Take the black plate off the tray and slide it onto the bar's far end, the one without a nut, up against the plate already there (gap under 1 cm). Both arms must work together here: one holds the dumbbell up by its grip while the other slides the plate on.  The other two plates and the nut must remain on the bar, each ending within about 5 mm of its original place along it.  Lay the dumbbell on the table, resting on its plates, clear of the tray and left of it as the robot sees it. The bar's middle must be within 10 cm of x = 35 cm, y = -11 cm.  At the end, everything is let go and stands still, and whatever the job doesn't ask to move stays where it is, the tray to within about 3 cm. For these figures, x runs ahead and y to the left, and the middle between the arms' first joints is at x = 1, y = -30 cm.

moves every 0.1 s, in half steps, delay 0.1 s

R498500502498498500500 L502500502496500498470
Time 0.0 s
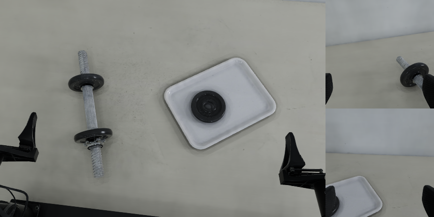C567 R572625290504518598600498496100 L424626304507521598598516489100

R497500506 L504500502494500497470
R489500515492494501500 L509500505485502491483
R486498523490492499500 L511498507477502488500
R477494534486488499500 L517498512468502483500
R472488543486486497500 L521498514462500480500
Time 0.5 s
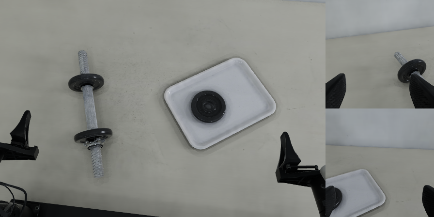C567 R570628293501527596600499500100 L425627305508531595599512488070

R463492554484482498500 L526502518458500478500
R458498562482482498500 L530504519456498478500
R452508567482480498500 L532508523456496480500
R448514569482480498500 L535510525456494482500
R446522565482480498500 L533512527456492486500
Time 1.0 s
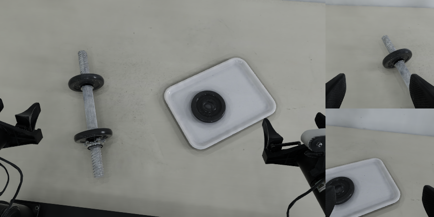C567 R563631302490543590599499511100 L430628308514554583599495487070

R446528563482482498500 L531516527457488490500
R460518546490486497500 L522512520469492495500
R460522544492486497500 L524516520469490495500
R454532545490486497500 L526518522468490497500
R460524540492488499500 L524516520472492497500
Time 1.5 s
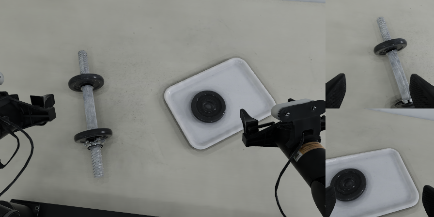C567 R554639311482556581598499522100 L435631313513573568599487495070

R457530538492488499500 L528520521470490499500
R455538538490488499500 L534526523466488499500
R461530532494488499500 L530524517472490499500
R459536530494488499500 L532528517472488501500
R454544528492488499500 L536538519468486503500
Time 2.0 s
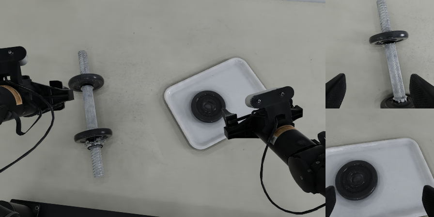C567 R546649317478565573595500530100 L440636317509585551599487504070

R460536526494490499500 L532528515472486503500
R464534524496490498500 L531534513472486505500
R468532521496492498500 L531536511474486506500
R468532519496492498500 L531536511474486506500
R477518516500494500500 L521526508482490504500
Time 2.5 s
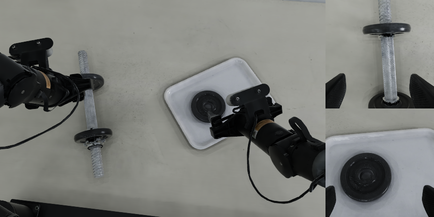C567 R540659319474571566593500536100 L447643321502594534599492515070

R481510516502494500500 L517522506484492505500
R483508514 L516520502486492503500
R481508514502496500500 L518520502486492503500
R483508514 L516518500488492503500
R485506513502496500500 L516516500490494503500
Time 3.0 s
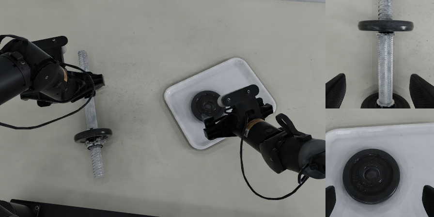C567 R537664320473573563592500538100 L449648322498597526598497520070

R489500513 L512512499492496503500
R489500511502496502500 L512512499492496503500
R487502511 L512512499490494505500
R487502511 L512512499492494503500
R489498511 L508508497494496503500
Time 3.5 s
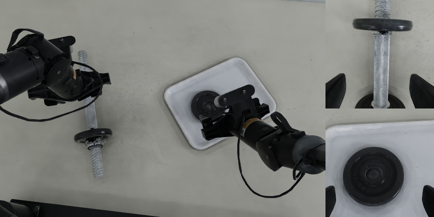C567 R536666320473574561592501540100 L452650323495598521597500523070

R491494511 L506506497
R491492509 L504502498
R491492509 L504502498
R493492509 L504502498
R493492511 L504502498
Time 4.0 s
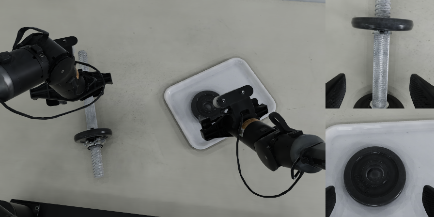C567 R536667320473574561592501540100 L452651323495598520597500524070

R493492511 L504502498
R495492511 L504502498
R495492511 L504502496
R493492511 L504500498
R493492509
R493492509
R495492509
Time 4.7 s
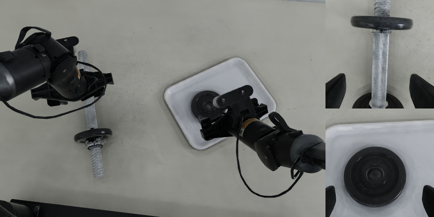C567 R535667320473574561592501540100 L452651323494598520597501524070

R495492511
R495492511
R495492509
R493492509
R493492509
R493492509
R495492511
R495492509
R495492509
R495492509
R495492511
R495492511
R489494515 L500510500498500500500
R486498521 L500520500496500498500
R477504536 L502538502492502497500
R472508547 L502552504488502497500
R472512545 L502560504488504497500
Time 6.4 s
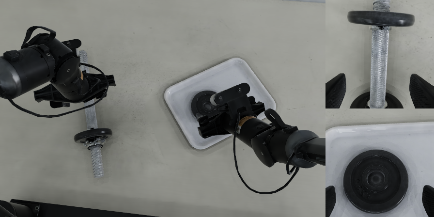C567 R534668323472574561592501540100 L453654322495599516597501524070

R478514538 L500562504488502497500
R484508526 L498542502492502497500
R490508519 L496538502
R493510513 L496534502
R493508511 L496530502
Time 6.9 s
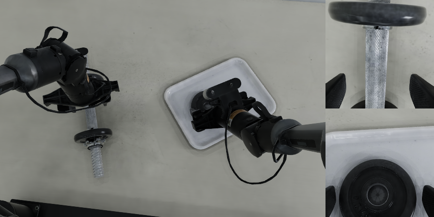C567 R531672327472574561592501540100 L454664323496600509597502524070

R493506511 L496528502
R495506509 L494524501
R495506509 L494524501
R495506509 L494524501
R495502509 L494518503
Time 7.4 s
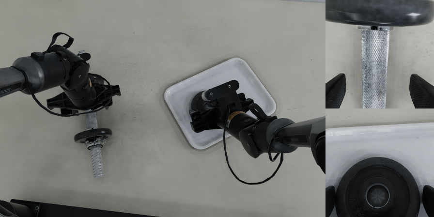C567 R531675328472574561592501540100 L454669322497600508597501523070

R497502506 L494518501
R497504506 L494518501
R495502507 L492516501
R497502506 L492510501
R498500504 L492506503
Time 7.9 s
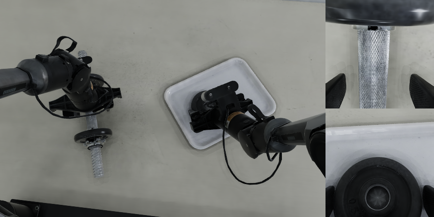C567 R531676328472573562592501540100 L454671322497600508597501523070

L492504503
L492504501
L492504501
L492504503
L492504503
L492504503
L492504503
L492504503
L494502501
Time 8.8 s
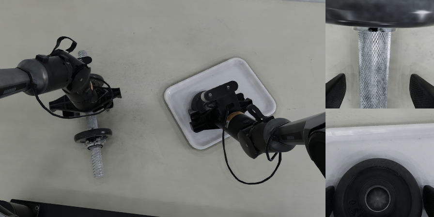C567 R531676329472573562591501540100 L454672323497600508597501523070

L496502500
hold
hold
hold
R500500500498500498460 L498500500500502500460
R500500500498500498460 L498500498500502500460
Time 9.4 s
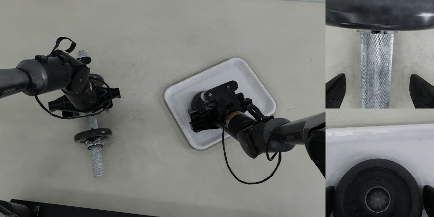C567 R530676329472573563591501541097 L454672323497600509597501523064

R500502498498500500460 L500500498500502500460
R500502498498500500460 L500500500500500500463
R500502498498500500460 L500498500500500500476
L502498500500502500479
L502498500500502500479
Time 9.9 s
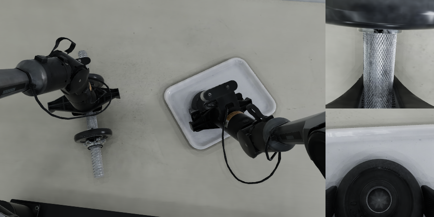C567 R530676329472573563591501541094 L453672322497600508597501523022

L502498500500502500479
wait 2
R500498500 L502494502
R500494500500500500490 L502492504
R498480504504500502490 L505476508
R497466506508500503490 L507460515
R493444513513500505490 L507436515
R490422521521500508490 L507414515504500498490
R485406528524502516490 L507400513510506495490
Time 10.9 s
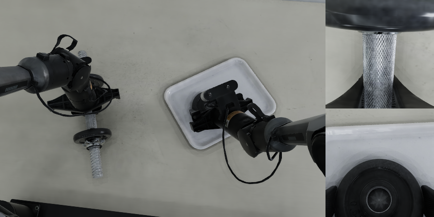C567 R531675328472574561591501541094 L452672321494600504597505522022

R479396532526504522490 L510388519515510493490
R475402529519508530490 L517388531521522490490
R470410525514508537490 L518394540525534488490
R466420521506510546490 L520404546525544490490
R464422520503510550490 L518410546525548490490
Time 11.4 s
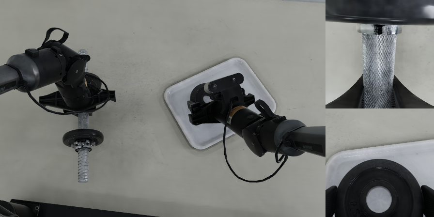C567 R528666329467569564593511536094 L451665319492600501599508510022

R464422522501512552490 L516412547523550492490
R462420522501514554490 L517410549523550492490
R460420522501514554490 L517408551525550492490
R458416520503514556490 L519408550525550492490
R456412520503512558490 L519406550527550489490
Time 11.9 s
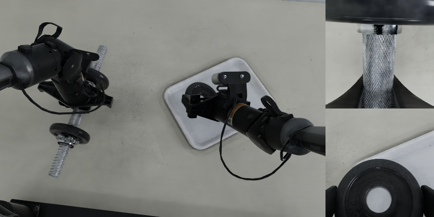C567 R524662328457566561590540521094 L450662321493600503597507475022

R456410520504512560490 L519406550527550489490
R456410520504512560490 L519406550527550489490
R456412518502512560490 L519404552527550489490
R455410516502512558490 L519402552527550489490
R457412514502510558490 L519402552527552489490
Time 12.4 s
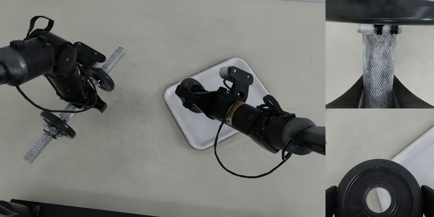C567 R518657328446558561575566503094 L450660323496600504583506444022

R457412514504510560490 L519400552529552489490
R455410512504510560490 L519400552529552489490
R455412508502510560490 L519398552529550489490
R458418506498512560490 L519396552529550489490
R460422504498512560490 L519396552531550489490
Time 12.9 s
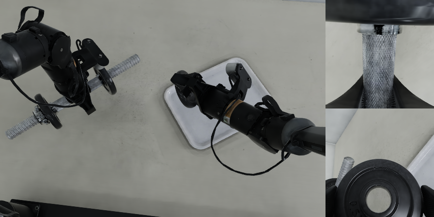C567 R512650329438546563552585489094 L450657325499600504558504419022

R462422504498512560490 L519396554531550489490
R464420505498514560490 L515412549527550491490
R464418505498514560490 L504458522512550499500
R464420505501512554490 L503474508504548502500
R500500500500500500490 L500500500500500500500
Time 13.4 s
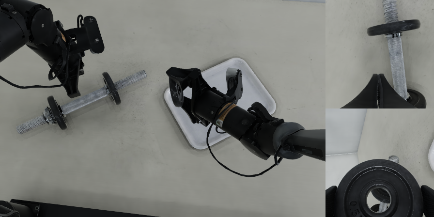C567 R506646328433535566522594473094 L452642335508598519527516405000

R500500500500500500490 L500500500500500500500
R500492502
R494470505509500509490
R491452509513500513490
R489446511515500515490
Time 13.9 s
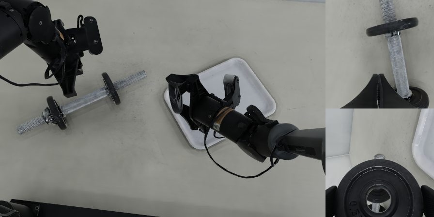C567 R507652327435542563525590466094 L452642334508598518524515404000

R489446511515500515490
R489448511515500515490 L502504496498496496540
R489448511515500515490 L503510492493490495540
R491446511515500513490 L506522483489480487540
R491446511515500515490 L508532477482470482539
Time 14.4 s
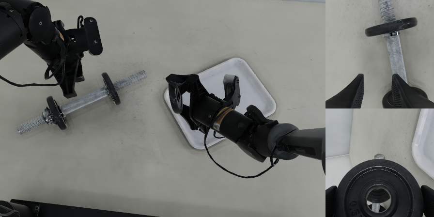C567 R507652326435542563525590465094 L452643334509598517525514404038

R491448511515500515490 L508540475480466480525
R489446511515500515490 L508544475480466482510
R489446511515500513490 L506548481485476489500
R489446511515500513490 L503554488488484497500
R491446511515500513490 L499558494490490505500
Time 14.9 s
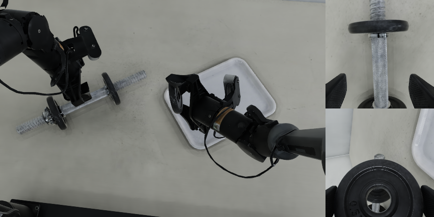C567 R507652326435542563525590465094 L453651329515598508542501409069

R491446511517500514490 L496560496493492509500
R491444513517500514490 L494558497495494509500
R489444511517500514490 L496556496495498509500
R489444511517500514490 L500538496497498506500
R489444511517500514490 L502534496
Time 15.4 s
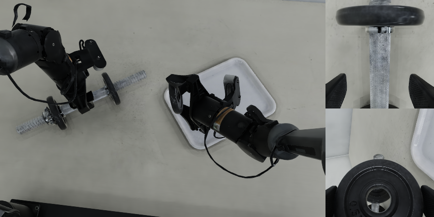C567 R507653326436543563525590465094 L451662328510599504545498411069

R489444511517498514490 L502532498
R489444511517498514490 L502528498
R489450511515498513490 L502526498
R489452509515498511490 L502522496
R491452509515498511490 L504522496
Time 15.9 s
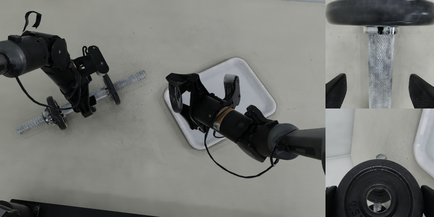C567 R507652327435541564524591466094 L451667328509600503546499411069

R491454507515498511490 L504522496
R489454507515498511490 L504516498
R489454507515498511490 L504516498
R491452509515498511490 L504516496
R491452509515498511490 L504514496
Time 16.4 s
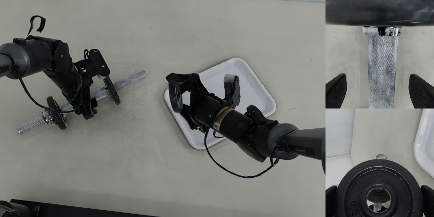C567 R507652327435541564524591466094 L451670329509600504546499411069

R491454509515498511490 L504510496
R491454509515498511490 L504506496
R489454507515498511490 L504504496
R489454507515498511490 L503504494
R489454507515498511490 L504502496
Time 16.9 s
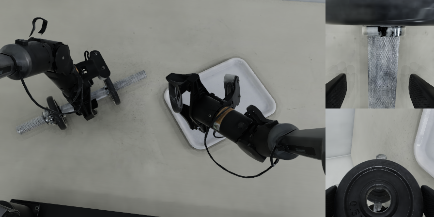C567 R507652327435541564524591466094 L451672329509600504546499411069

R491454509515498511490 L504502496
R491454509515498511490
R493458509513500509490
R493464507511500507490
R495466507511500507490
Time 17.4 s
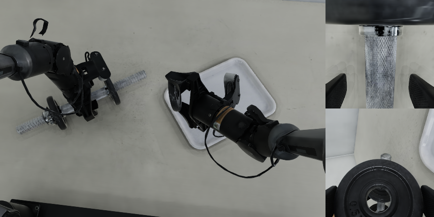C567 R506650327434539565522592468094 L451672328509600503546499411069

R495470507509500507490
R495470507509498507490
R495470507509498507490
R494470505509498507490
R492468505509498507490 L500500500500500500460
R492468505509500507490 L500500500500500500460
R490466505509500509490 L500500500500500500460
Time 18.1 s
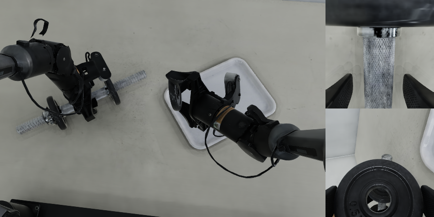C567 R507650327434538565522592468094 L451672328509600503546499411036

R490466505509500511490 L500500500500500500465
R490464505507502513490 L500496502500502500477
R490462505508502517490 L500492504500500500478
R488462505506502520490 L503478508500500500478
R488460503506502520490 L505462514500500500478
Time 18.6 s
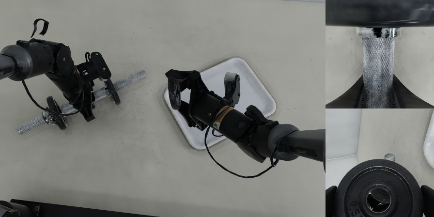C567 R506648328434536566519593468094 L451672328509600503546499411023

R488462503506504520490 L505438516
R486464501506504520490 L506416518
R484464504506504520490 L504398518510504497490
R484464504506504520490 L504380524518508496490
R484468504504504518490 L508368537527520493490
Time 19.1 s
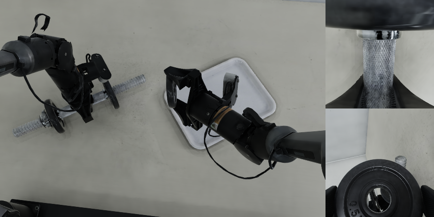C567 R504645328433531568511594468094 L450670324506600493545491411023

R484470504504502518490 L511360549535528493490
R484470504505502516490 L513362557539540492490
R484470505505502514490 L512364561541546492490
R486470505507502511490 L511384553535534493490
R489470507507502511490 L511386551533532493490
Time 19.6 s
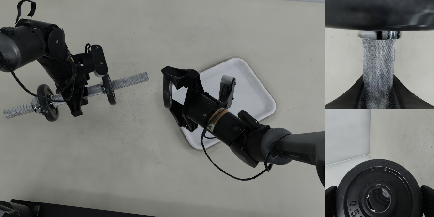C567 R502645327433529568506594466094 L451660326507600498526496403023

R489470509507500509490 L509386551533528493490
R489472509509500509490 L509384551535526493490
R489470509509500509490 L509388549535520493490
R489470509509500509490 L509388551535516491490
R489470509509500509490 L509390549535516491490
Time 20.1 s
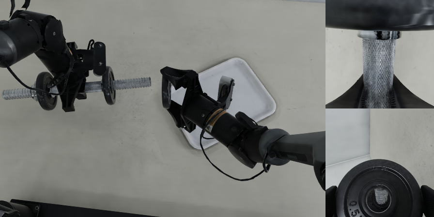C567 R501645327433529569505594465094 L452655328507600500508499400023

R489470509509500509490 L509390549535516491490
R489468509509500509490 L509388549535516491490
R489468509509500509490 L509386551535514491490
R489468509509500509490 L509386551537514490490
R491468509509500507490 L509390549535510491490
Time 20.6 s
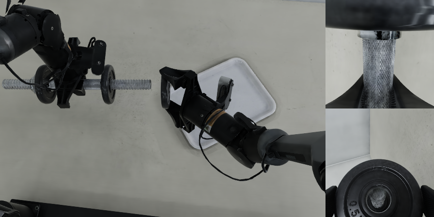C567 R501645327433529569504594465094 L452653329508600501497501400023

R491468509509500507490 L508394545535504491490
R491470511509500507490 L508398543533502489490
R493470511509500507490 L506400544533500489490
R493470509509500507490 L506400544533500489490
R493472509509500507490 L508400541531500489490
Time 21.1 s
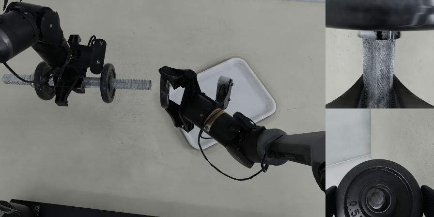C567 R500645327433528569504594465094 L452652330508600502494502400023

R493472509509500507490 L508400541531500489490
R493472509509500507490 L508400541531500489490
R493472509509500507490 L510400543533498489490
R493472509509498507490 L510400543533498489490
R495474507509498507490 L510400545533498489490
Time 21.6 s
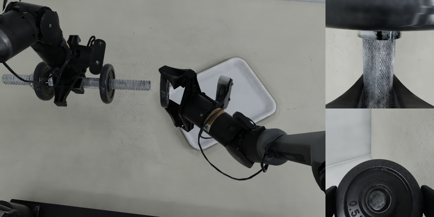C567 R500644327433528569503594466094 L451652330508600501493502400023

R494480505507498505490 L510400545533500489490
R496486502 L510400543533500489490
R496488500 L510400543533498489490
R496488500 L510400545533498489490
R492492503 L516400545533498489490
R486494503 L522400544533500489490
R482496504 L524400544533498489490
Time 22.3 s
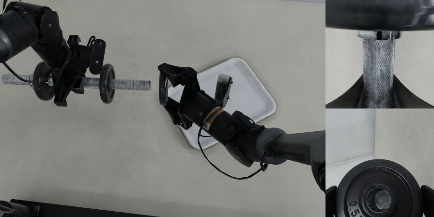C567 R500643328433525569502595467094 L451652330508600501493502400023

R480496504 L528400544533498489490
R480492504 L530402541533498489490
R480490504 L530402541533498489490
R480488504 L530402541531498489490
R480488504 L530402543531498489490
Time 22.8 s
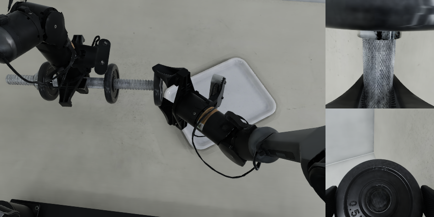C567 R496644328432525569502594467094 L454651329508600502494502400023

R480490506 L530402543531500489490
R480490504 L530404543531498489490
R486492503 L524406542531498489490
R492494503 L520408542531498489490
R496492502 L516408543531498489490
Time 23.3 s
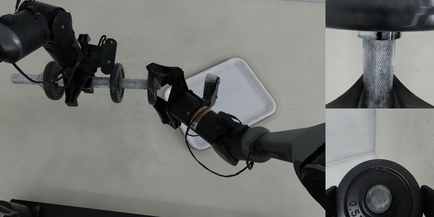C567 R493643329432524569501595468094 L457651329508600502493503400023

R496492502 L514406543531498489490
R496492502 L512406543531500489490
R496492502 L512406543531500489490
R498492502 L512406541529500489490
R498492502 L512406543529500489490
R486498503 L512406543531500489490
R474504502 L514406543531500489490
R458506504 L514406543531498489490
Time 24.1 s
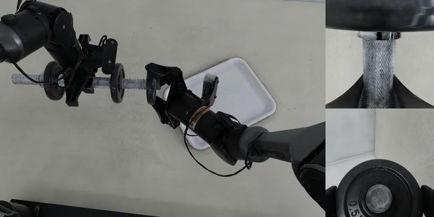C567 R492644329432524569502595468094 L458651329508600502493503400023

R452506503 L512406541531498489490
R462504504 L514406541531500489490
R468502503 L514406541531500487490
R472502503 L514406541531500487490
R472502503 L514406543531500487490
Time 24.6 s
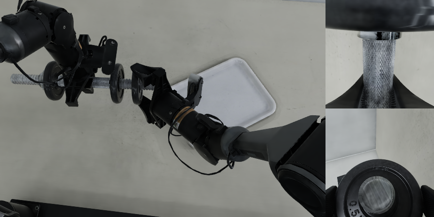C567 R483645330432523569501595470094 L457651329507600502493502400023

R476502502 L514404543531498487490
R484502502 L514404541531498487490
R486502501 L516404541531498487490
R486502501 L516404541531500487490
R484502502 L514406541531500487490
